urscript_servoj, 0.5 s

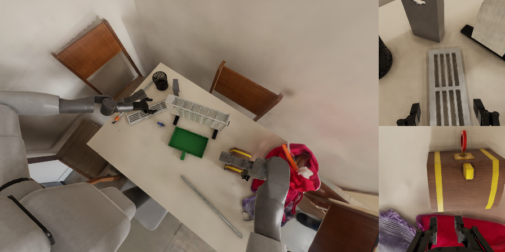R joints 112 49 -130 -73 18 3 72, 488 -382 162, 3 -7 -100, 97 24 1, 24. L joints -88 63 124 -101 -89 5 9, 512 227 57, 66 -37 -65, -49 -87 0, 72. Camera 353 -161 871, 22 16 -96, 58 -81 0
servoj([1.9625, 0.8515, -2.2740, -1.2698, 0.3058, 0.0486, 1.2613]) # right
rq_move(171) # right
servoj([-1.5347, 1.0944, 2.1688, -1.7545, -1.5561, 0.0891, 0.1591]) # left
rq_move(1) # left

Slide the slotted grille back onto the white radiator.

rq_move(172) # right
servoj([-1.5088, 1.0966, 2.1752, -1.7576, -1.5469, 0.0480, 0.1632]) # left
